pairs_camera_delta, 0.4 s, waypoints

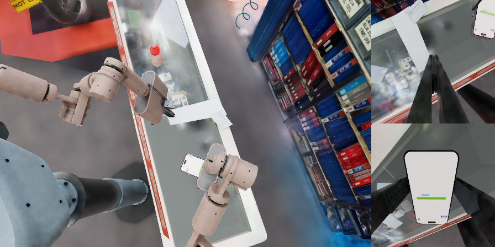R 81 182 905, 0 26 96, -38 89 -24, 75. L -58 -34 894, 39 36 85, -18 93 -32, 0. Camera 993, 0 -26 -97

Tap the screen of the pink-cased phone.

R: position x=-14 y=-78 z=+11 rotation rx=+0.4 ry=+0.0 rz=-1.2 grip=-12 | L: position x=+48 y=+98 z=-17 rotation rx=+0.3 ry=+13.0 rz=+7.6
